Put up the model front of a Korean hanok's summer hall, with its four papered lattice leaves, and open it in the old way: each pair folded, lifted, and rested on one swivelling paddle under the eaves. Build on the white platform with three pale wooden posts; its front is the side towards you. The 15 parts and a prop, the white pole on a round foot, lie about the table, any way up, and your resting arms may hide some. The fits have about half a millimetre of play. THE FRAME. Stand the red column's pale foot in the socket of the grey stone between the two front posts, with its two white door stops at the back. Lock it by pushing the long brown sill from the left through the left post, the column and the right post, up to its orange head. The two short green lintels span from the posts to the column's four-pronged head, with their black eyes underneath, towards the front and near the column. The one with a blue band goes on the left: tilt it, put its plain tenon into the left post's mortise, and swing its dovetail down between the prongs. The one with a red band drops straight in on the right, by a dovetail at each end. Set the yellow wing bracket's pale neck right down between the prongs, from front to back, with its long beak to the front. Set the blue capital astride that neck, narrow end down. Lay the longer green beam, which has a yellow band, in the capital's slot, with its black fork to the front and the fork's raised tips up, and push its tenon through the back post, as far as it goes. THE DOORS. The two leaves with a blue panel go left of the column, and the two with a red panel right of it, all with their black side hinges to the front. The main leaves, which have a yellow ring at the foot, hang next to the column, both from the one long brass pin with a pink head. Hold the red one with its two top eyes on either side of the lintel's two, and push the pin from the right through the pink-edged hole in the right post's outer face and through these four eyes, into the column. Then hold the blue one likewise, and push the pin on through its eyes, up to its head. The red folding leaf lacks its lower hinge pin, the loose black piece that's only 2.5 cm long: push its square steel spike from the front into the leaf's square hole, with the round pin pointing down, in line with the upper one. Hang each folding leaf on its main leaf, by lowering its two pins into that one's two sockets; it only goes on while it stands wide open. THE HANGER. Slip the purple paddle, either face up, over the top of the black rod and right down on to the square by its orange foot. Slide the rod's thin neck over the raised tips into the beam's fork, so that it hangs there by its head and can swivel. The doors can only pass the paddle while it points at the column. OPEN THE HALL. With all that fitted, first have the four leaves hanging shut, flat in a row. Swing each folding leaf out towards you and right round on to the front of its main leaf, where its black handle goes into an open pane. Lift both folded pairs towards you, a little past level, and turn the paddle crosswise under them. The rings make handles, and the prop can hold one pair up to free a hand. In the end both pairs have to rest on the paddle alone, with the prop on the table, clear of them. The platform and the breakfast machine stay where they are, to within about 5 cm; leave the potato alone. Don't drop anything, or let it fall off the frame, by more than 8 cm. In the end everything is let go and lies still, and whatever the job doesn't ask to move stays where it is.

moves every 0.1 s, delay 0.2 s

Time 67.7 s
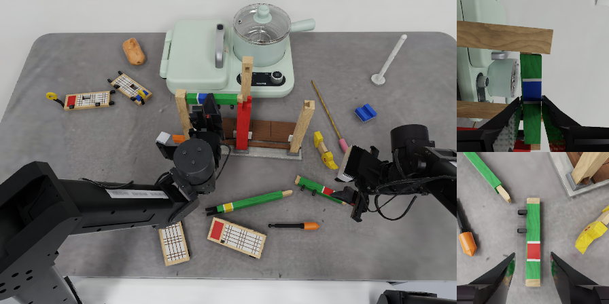C560 R561664319455587522545500589039 L492626354507499600491400500020

L500495501501501497490
L501495501501501497490
L501495501501501497490
L501495501501501496490
L501495501501501496490
L501495501501501496490
L501495501501501496490
L501498501501501499490
L503501501501501502490
L503504500502501504490
L503506500502501506490
L503505500501501504490
L502504500
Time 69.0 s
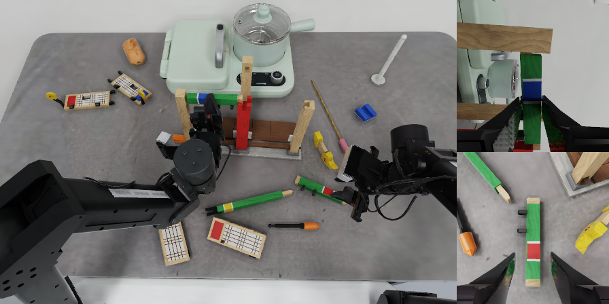C560 R561664319455587522545500589039 L492627354507498600494400498020

L502503500
L502503500
L502503500
L502503500
L502503500
L502503500
L502503500
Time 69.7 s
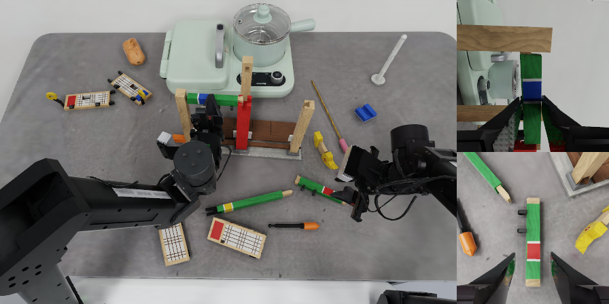C560 R561664319455587522545500589039 L492627354507497600496400497020

L502503500
L502502500
L502502500
L502502500
L500506500499500502490
L499509501498499504490
L499508501498499504490
L499507501498499503490
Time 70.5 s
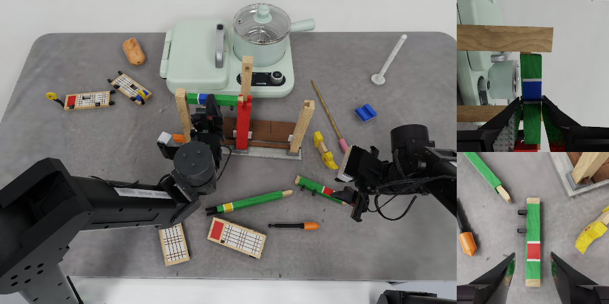C560 R561664319455587522545500589039 L492628354507497600497400497020

L498507501
L498507501
L499506500
L499506500
